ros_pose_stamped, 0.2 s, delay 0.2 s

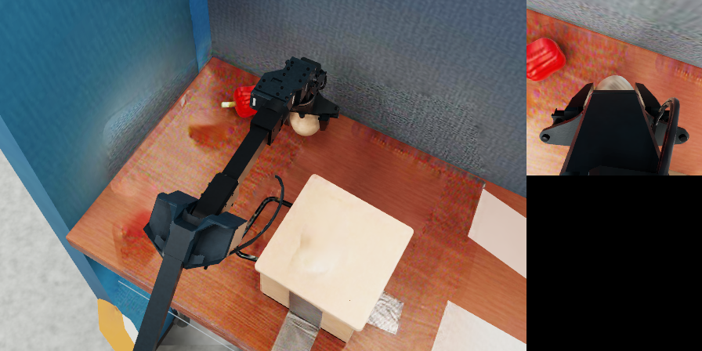R 502 93 65, 29 6 -96, 40 -91 7, 48. Camera 4 -193 879, 40 30 -87, 59 -81 0
pose: {position: {x: 0.5020, y: 0.0927, z: 0.0648}, orientation: {x: 0.967, y: 0.208, z: 0.148, w: 0.002}}
gripper: {position: 0.0476}

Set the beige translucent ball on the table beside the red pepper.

pose: {position: {x: 0.5020, y: 0.0936, z: 0.0393}, orientation: {x: 0.965, y: 0.207, z: 0.163, w: 0.002}}
gripper: {position: 0.0401}
